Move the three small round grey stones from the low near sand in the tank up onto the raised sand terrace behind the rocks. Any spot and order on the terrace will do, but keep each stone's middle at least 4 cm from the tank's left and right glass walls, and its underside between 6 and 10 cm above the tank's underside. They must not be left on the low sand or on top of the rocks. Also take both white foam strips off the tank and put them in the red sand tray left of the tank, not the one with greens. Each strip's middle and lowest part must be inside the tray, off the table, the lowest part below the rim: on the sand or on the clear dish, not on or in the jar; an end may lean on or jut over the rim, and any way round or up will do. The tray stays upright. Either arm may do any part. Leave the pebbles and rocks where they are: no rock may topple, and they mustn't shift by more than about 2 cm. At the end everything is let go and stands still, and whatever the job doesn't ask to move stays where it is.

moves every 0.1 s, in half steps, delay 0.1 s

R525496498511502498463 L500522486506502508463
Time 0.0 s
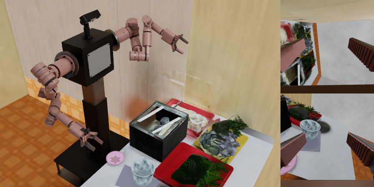C535 R443787530579537452462468413081e360772630 L578716691576535445527407477082e506729691

R548492499521502495463 L504540473511502517463
R587480496538504491473e569544420 L503576452522504529473
R621472493551508487492e611544393 L504604435530508537493e498536511
R631466491553508486500 L503612430533508541500e512528514
R635466488555508485500 L507618432536506543500
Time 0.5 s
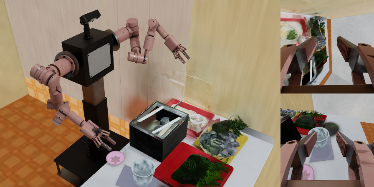C535 R465785530580547463456504410044e379778614 L578735677560563451546422458044e503734691

R637462489555508485500e629474415 L503614430534508542500
R637464492556508483500e605466419 L501608430531508542500
R618472500554512490500 L468592432526506538500
R602480511554514495500 L439576435521508534500e508490497
R571492534554522502500e563448501 L414562437514508531500e492496496
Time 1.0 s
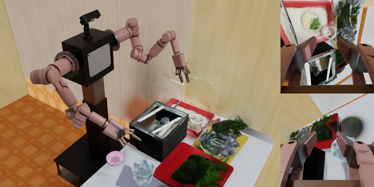C535 R496778528583551480452550428044e411771597 L576763661530591470565457437045e507734692

R542506554552530513500e546454522 L400554445511506527500
R529510560551530518500 L395550441511506527500
R528512566554530519500 L392552440509506528500
R528510566553532517500 L395550441509506528500
R524512564553532517500e528460503 L396548443511504527500
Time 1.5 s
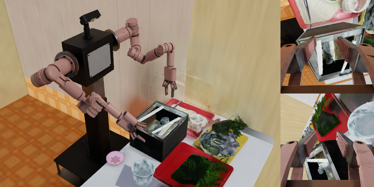C535 R509780541573568490432569477044e427754603 L548780644501598480568485429045e501732690

R526512567553532517500e524468489 L422534456506504520500
R522516558552530520500 L450522469503504512500e510494500
R524514561552530520500 L480508485
R527512561551532518500
R525512562553532517500e514480474 L506494498
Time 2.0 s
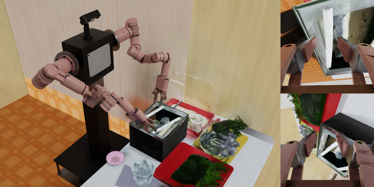C535 R516784560559580509422553533044e436741603 L527790634483598487566501425045e500730689

R524514561554532519500e510492464 L506494498
R521518556552532520500 L506494498
R523514559551532518500 L504496499
R516510542538522513500
R511508527526514509500e496518473
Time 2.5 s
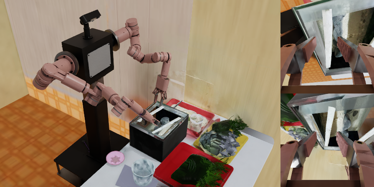C535 R524787579552578535433511574044e440734598 L528789634484598487566501425045e501730689

R504506509512510507500e491524480
R495510496
R497506495
R497504495
R497504495
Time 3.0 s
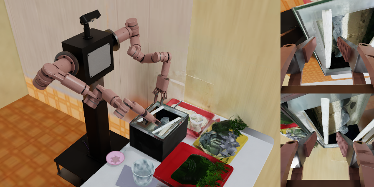C535 R526787582551576540438500578044e439736595 L528789634484598487566501425045e501730689

R497504495
R498502497
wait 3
R500512500 L502512499
R503524501 L502524499
R503542501 L502540499
R504552499e485536481 L503552498
R503546501e484536480 L503546501
R498540497 L501538502
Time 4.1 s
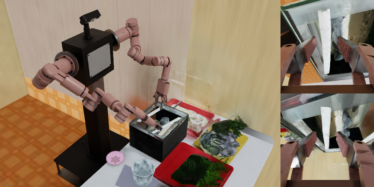C535 R526797582551576540438500579044e437741593 L529798633484598486567500426045e501734690

R497528499 L500528500
R498520501 L498520501
R500512500500498500460 L500510500501500502468
R500504500500498500460 L500504500501500502468
R500500500500500500468 L500500500500500500478e503508505
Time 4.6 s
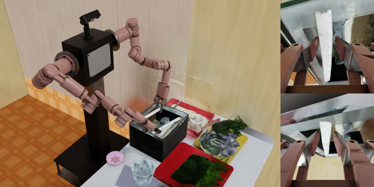C535 R526803582550576540438500578022e436744591 L529803633484598487567501425025e501736691

R500500500500500500488 Le503508505
R500500500500500500490
R500500500500500500490
R500500500500500500490 L500500500500500500507
hold
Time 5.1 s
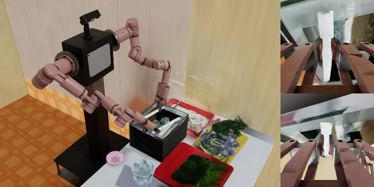C535 R526803582550576540438500578010e436744591 L529803633484598487567501425016e502736691

hold
hold
R500494500 L500490500
R500488500 L500482500
R500480500 L508466509
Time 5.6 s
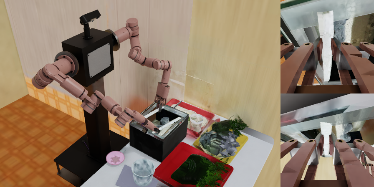C535 R526802582551576540438500578010e436743591 L529802634484598487567501425016e502736691

R500472500 L515454519
R500470500499498498490 L541460542499496498500
R500470500498498497490 L563472568501494497500
R499478498483486490490 L579484581505494497500
R497486499472474483490 L590490589505492497500
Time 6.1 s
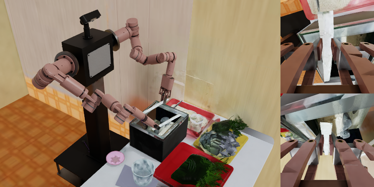C535 R526795581552576539436504577010e436743592 L540793645485598487568501427016e506736693

R496492501467466479490 L592492592504490495500
R496494501463460474490e476540504 L592494592504490495500
R495494503463460474490e471542500 L589494592504492495500
R493496504462460475490 L594492596504492495500
R496494508462458475490 L587500589505492497500
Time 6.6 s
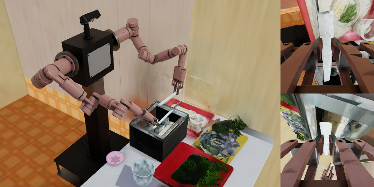C535 R525792582557576532420542542010e431750594 L565791670490599490574501432016e520738700

R497494509462458475490 L578510580505492497500
R496492512463458474490 L553548556503494498500
R496494515464458476490 L526584531
R496492515464458476490 L507610514
R495490518463456474490 L500628507
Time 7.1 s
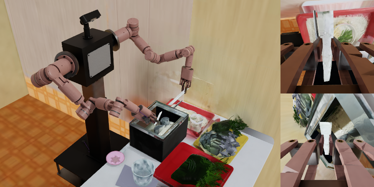C535 R524789586563572530427568489010e424758593 L580803685494600493577500436016e529743709

R495490521463458474490 L498628504
R493492522464458476490 L497626502
R492492524464456476490 L495602503
R494490526466456475490 L496580505
R492490527466456475490 L499556503
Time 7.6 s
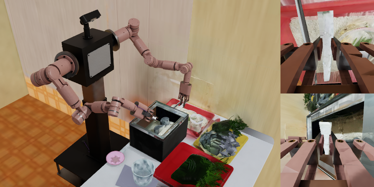C535 R523786592567566533461569439010e418765588 L579834685493600493577501436016e526754715

R490492528464456476490 L498536501
R489494529464456476490 L498518501500500500519
R487492531466454475490e488506482 L498508501500500500519
R485494532467454476490e492504481 L500504500500500500513
R485496535467454476490
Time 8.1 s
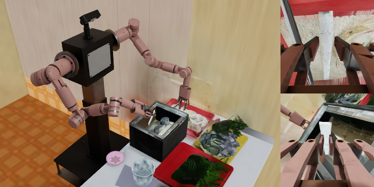C535 R520783601567562541510547412010e413768581 L579841685493600493577501436033e526756717

R483500531468454478490
R481500532469454480490
R480502531471452479490
R477506530471450479490
R483508521480464485490
